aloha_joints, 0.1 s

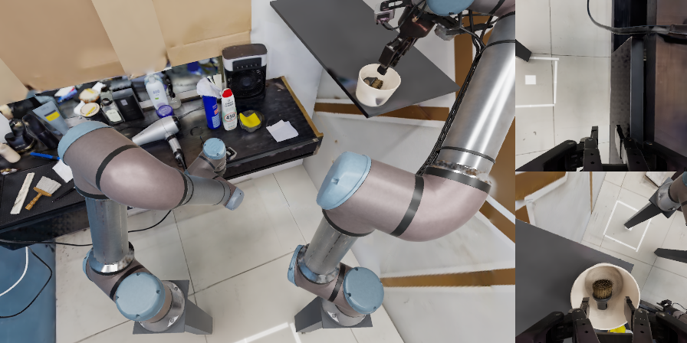R joints 63 -83 49 -58 -83 -66, 509 -377 550, 10 9 -99, -64 76 1, 49. L joints 53 -66 125 -157 -79 36, 519 144 -27, 22 7 -97, 92 31 23, 25. Camera -134 -2 1035, 54 -2 -84, -3 -100 1
[0.923, -1.147, 2.177, -2.734, -1.374, 0.630, 0.28, 1.102, -1.451, 0.852, -1.015, -1.451, -1.155, 0.56]

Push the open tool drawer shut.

[0.928, -1.149, 2.172, -2.728, -1.376, 0.635, 0.28, 1.102, -1.451, 0.852, -1.015, -1.451, -1.155, 0.56]
